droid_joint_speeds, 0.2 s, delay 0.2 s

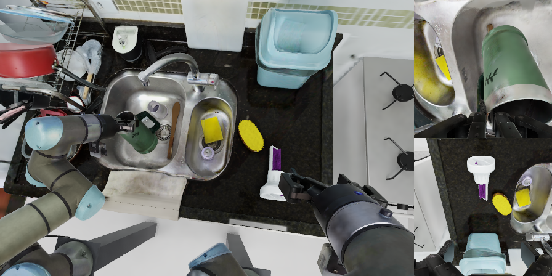R joints 44 -128 111 -95 -72 -40, 364 -368 427, 46 -1 -89, 3 100 0, 87. L joints 58 -86 132 -166 -93 -27, 507 135 142, 40 -29 -87, 14 96 -26, 9. Camera 303 -196 887, 23 9 -97, 13 -99 -6

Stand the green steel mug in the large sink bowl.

[0.00, 0.00, 0.00, 0.00, 0.00, 0.00, 0.00, -0.37, 0.64, 0.09, -0.52, 0.63, -0.28, 0.99]
